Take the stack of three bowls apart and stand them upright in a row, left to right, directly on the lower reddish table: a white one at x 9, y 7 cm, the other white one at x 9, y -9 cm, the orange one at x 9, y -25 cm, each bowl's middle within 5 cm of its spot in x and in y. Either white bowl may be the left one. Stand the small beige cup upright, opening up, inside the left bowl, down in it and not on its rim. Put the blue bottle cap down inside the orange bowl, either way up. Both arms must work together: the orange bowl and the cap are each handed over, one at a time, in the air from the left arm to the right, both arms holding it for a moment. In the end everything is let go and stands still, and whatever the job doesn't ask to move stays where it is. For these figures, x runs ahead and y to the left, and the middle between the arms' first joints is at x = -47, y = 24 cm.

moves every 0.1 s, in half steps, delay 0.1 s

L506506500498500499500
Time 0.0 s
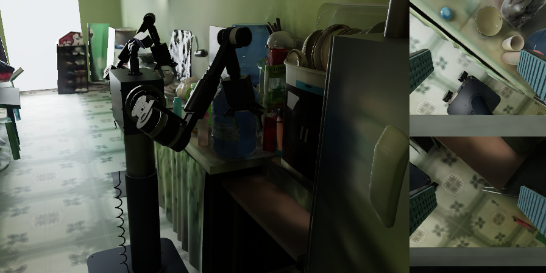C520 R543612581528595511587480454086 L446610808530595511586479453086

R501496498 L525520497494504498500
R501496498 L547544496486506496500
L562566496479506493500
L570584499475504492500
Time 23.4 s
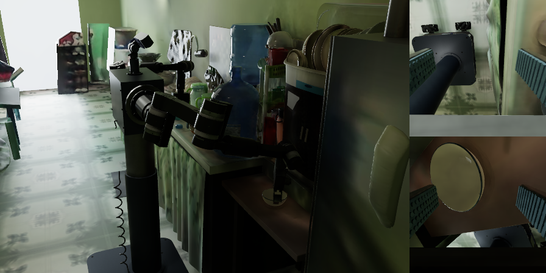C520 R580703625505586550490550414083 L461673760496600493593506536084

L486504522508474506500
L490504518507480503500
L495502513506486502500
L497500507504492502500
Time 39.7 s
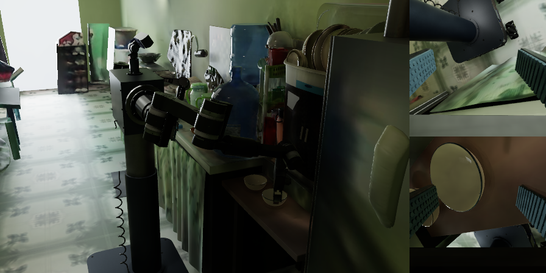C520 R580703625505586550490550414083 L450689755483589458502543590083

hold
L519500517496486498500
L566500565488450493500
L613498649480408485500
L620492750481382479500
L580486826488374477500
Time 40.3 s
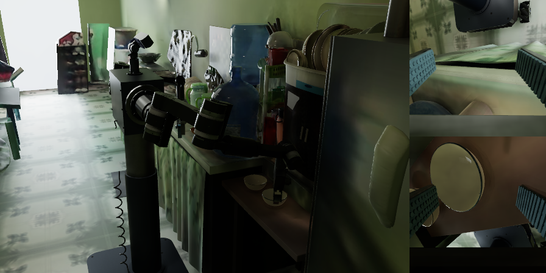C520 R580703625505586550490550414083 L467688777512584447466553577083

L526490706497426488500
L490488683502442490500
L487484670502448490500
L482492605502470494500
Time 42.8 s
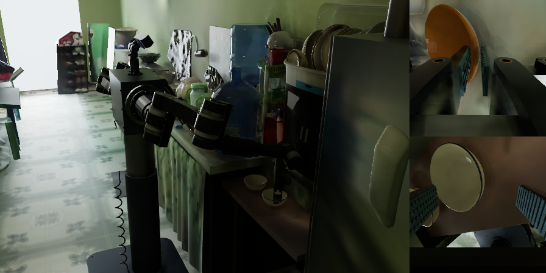C520 R580703625505586550490550414083 L477695828554578468433563540007

hold
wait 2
L500492500
L500484500
L500478500
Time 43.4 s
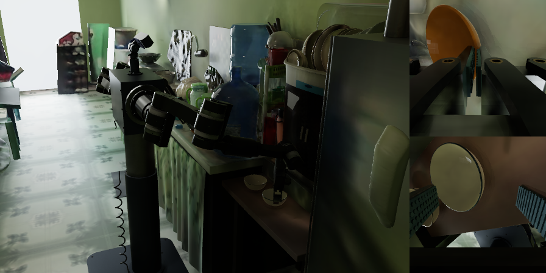C520 R580703625505586550490550414083 L478694828554578468433563540003

L500476500
L500476500
L499476502
L502486501
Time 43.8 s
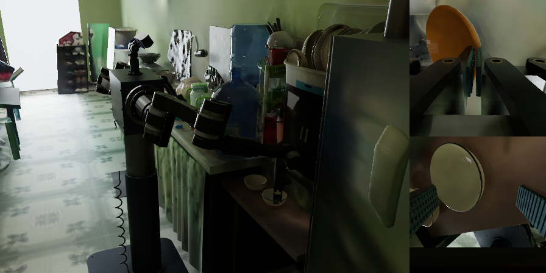C520 R580703625505586550490550414083 L477689828554578468433563540003

hold
hold
hold
L480496476498508499498
L430484419496530500498
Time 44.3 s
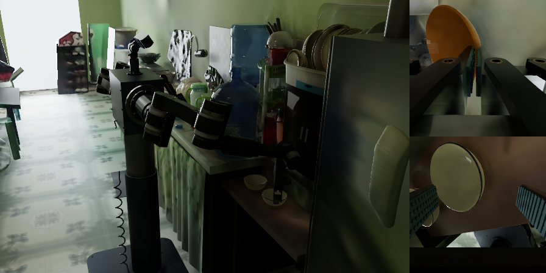C520 R580703625505586550490550414083 L477688827554578467434563541003

L377468359491550501497
L352452331486558498497
L362446344484554496497
L406458398489536495498
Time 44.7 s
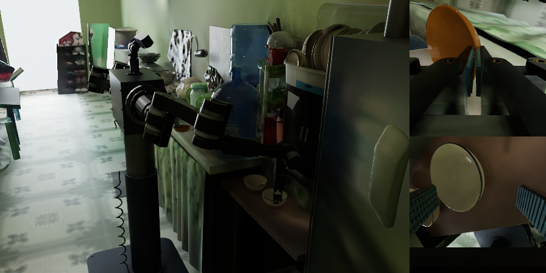C520 R580703625505586550490550414083 L452680798538574445453567557003

L462482460494512498497
L492496492
L500500500
hold
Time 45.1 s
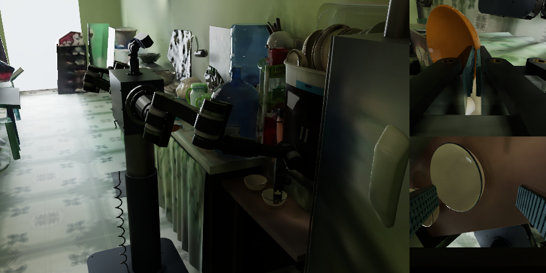C520 R580703625505586550490550414083 L444677789533571438460570559003

hold
L509500493500502500498
L534498471499504502498
L564494445501508503498
L590488416501512503498
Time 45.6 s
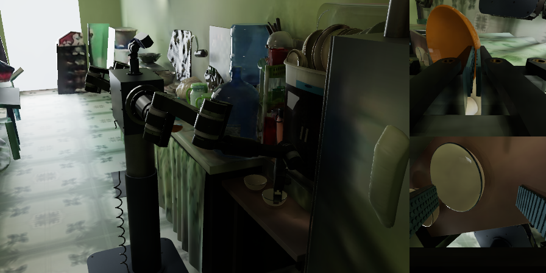C520 R580703625505586550490550414083 L449676786532572438460570559003

L604480392504516502498
L608472372506518500498
L602464356507518499498
L589458346510518498498
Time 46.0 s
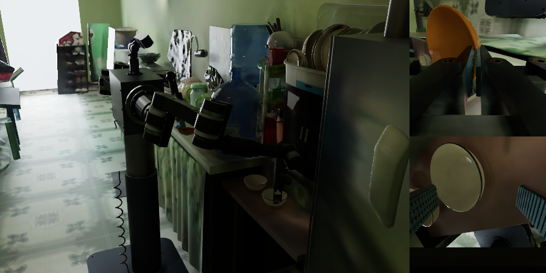C520 R580703625505586550490550414083 L470672763524574437464567565003

L569456347510516496498
L550458356511514494498
L530464376509512493498
L516474405507510494498
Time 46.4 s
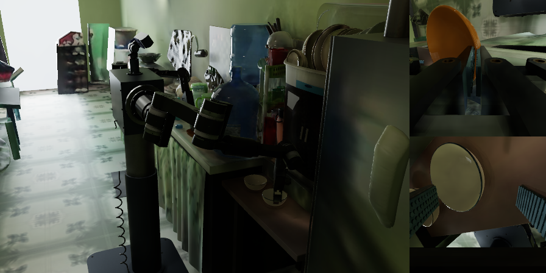C520 R580703625505586550490550414083 L483664733520578440471563572003

L507486442503506497498
L503494477
L502498496
hold
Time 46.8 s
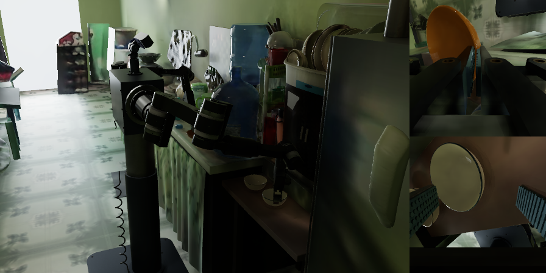C520 R580703625505586550490550414083 L485661722519579441475562575003

hold
hold
R479474556506494500500
R415402688519476501500
R315320806527454503500
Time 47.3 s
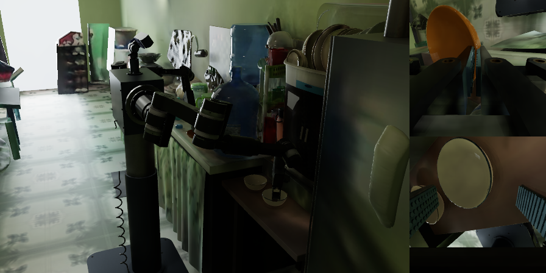C520 R576698635503585553492553416083 L485661722519579441475562575003

R360372704517466501500
R304368678512460497500
R353408618507472499500
R280394616506458496500
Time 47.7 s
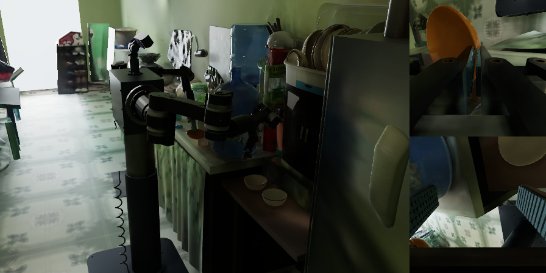C520 R541669680486577562513564424083 L485661722519579441475562575003

R237398593500454494500
R272430556499460493500
R409478514499484497500
R484496502
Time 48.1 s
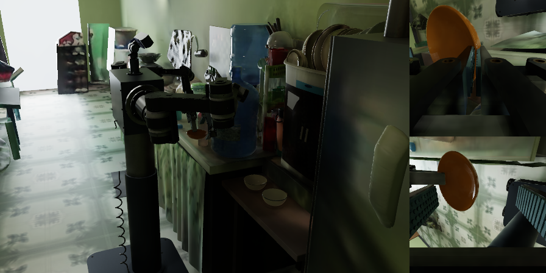C520 R498653695472577557534564430083 L485661722519579441475562575003

hold
hold
hold
R500510506500500500482
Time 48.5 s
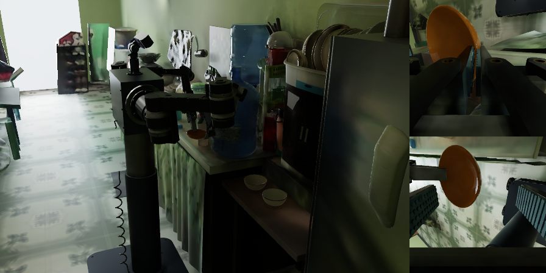C520 R497653695472577557534564431083 L485661722519579441475562575003

R497520512501502503482
R496524516500502504469
R494524515501500503486
R496514509501500503492
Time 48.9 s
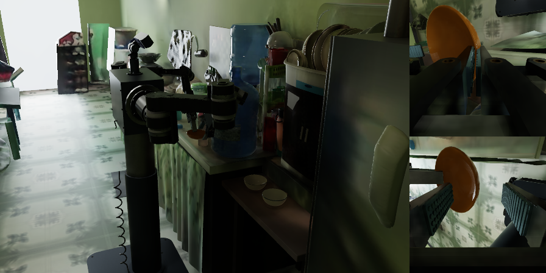C520 R497657697471577558532564431051 L485661722519579441475562575003

R496514509499500502488
R495518513500500500489
R494514510500500500491
R494512508500500500490
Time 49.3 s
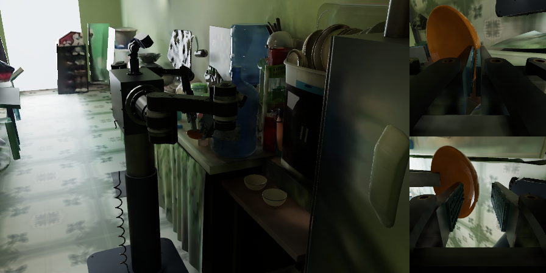C520 R496660699471576558532565431032 L485661722519579441475562575003

R493516512500500500490
R494514510500500500492
R497506503500500500479
R500500500500500500480
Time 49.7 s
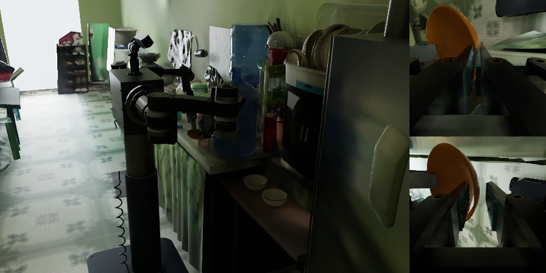C520 R495662701471576558532565431015 L485661722519579441475562575003

R500500500500500500488
hold
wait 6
L500500500500500500514
L500500500500500500514
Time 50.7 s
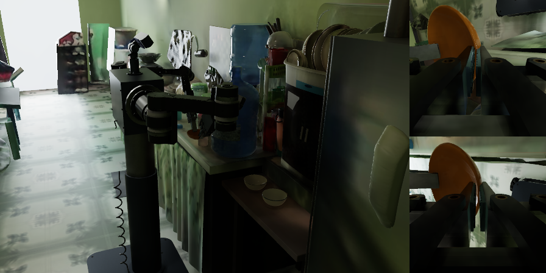C520 R495662702471576558532565431003 L485661722520579441475562575003

L500500500500500500512
hold
hold
hold
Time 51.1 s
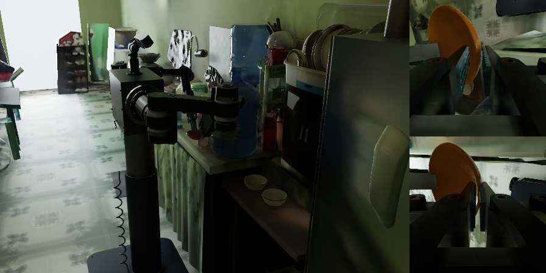C520 R495662701471576558532565431003 L485661722520579441475562575015

hold
R500492500 L498492506500500500540
R500486500 L495482513500500500540
R500488500 L495484511500500500537
R500488500 L497484512500500500518
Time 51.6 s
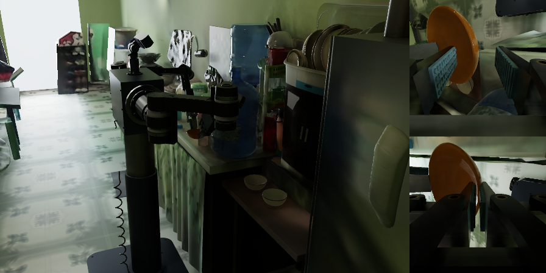C520 R495661701471576558532565431003 L485659724520579442475562575050

R500486500 L496480516500500500506
R502490501 L497484512
R500488500 L495484511
R500484500 L494480515
